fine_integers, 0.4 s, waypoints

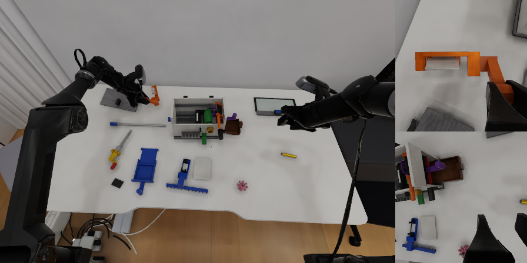R 369 -262 207, 34 28 -90, -9 -94 -33, 38. L 560 228 84, 16 -51 -84, -96 -28 -1, 14. Camera 22 -2 684, 54 2 -84, 3 -100 0
36916,-26199,20655,-27822,2069,-4683,3751,55974,22779,8391,21870,-16440,6413,1393

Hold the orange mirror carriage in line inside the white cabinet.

36691,-24596,20704,-27304,4121,-3404,3804,56787,22069,13696,21921,-16231,7342,0
